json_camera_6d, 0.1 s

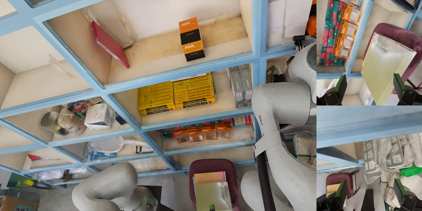R 444 -81 774, 33 4 94, 94 -5 -33, 87. L 295 522 1142, 15 -54 83, 63 70 34, 88. Camera 1006, -33 -51 -79
{"right": {"position": [0.444, -0.081, 0.774], "rotation": [-0.040, -0.998, 0.051, 0.944, -0.055, -0.326], "gripper": 0.087}, "left": {"position": [0.295, 0.522, 1.142], "rotation": [0.765, -0.467, -0.444, 0.626, 0.702, 0.340], "gripper": 0.088}}

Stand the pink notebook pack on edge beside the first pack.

{"right": {"position": [0.444, -0.081, 0.773], "rotation": [-0.040, -0.998, 0.051, 0.944, -0.055, -0.326], "gripper": 0.087}, "left": {"position": [0.313, 0.540, 1.155], "rotation": [0.872, -0.301, -0.387, 0.478, 0.696, 0.536], "gripper": 0.087}}
